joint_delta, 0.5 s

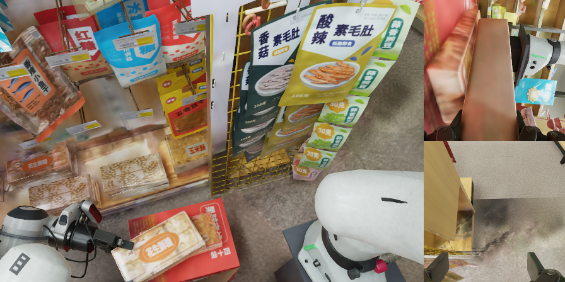R joints -21 -29 -30 -136 8 128 -53, 352 -654 853, 47 0 -88, -1 -100 -1, 88. L joints 52 81 -20 -116 -10 108 68, 177 181 339, -50 -86 3, 10 -2 99, 57. Camera -70 26 1367, 44 -14 -89, -30 -95 0

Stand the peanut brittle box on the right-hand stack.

L564393434472510491647461
